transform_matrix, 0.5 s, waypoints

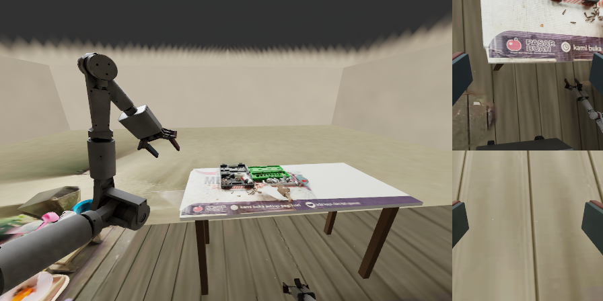R 704 -374 -484, 73 3 -69, 4 -100 0, 78. L 642 221 366, 49 -26 -83, 0 -95 30, 78. Base. Camera 97 0 559, 95 0 -32, 0 -100 -1
right matrix: 0.685 0.045 0.727 0.704 0.032 -0.999 0.031 -0.374 0.728 0.002 -0.686 -0.484; gripper: 0.078
left matrix: 0.869 0.003 0.495 0.642 0.153 -0.953 -0.262 0.221 0.471 0.303 -0.828 0.366; gripper: 0.078
base: 0.000 0.000 0.000

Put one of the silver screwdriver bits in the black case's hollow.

right matrix: 0.680 0.018 0.733 0.710 0.010 -1.000 0.015 -0.383 0.733 -0.003 -0.680 -0.484
left matrix: 0.872 -0.005 0.490 0.642 0.140 -0.956 -0.259 0.222 0.470 0.295 -0.832 0.365
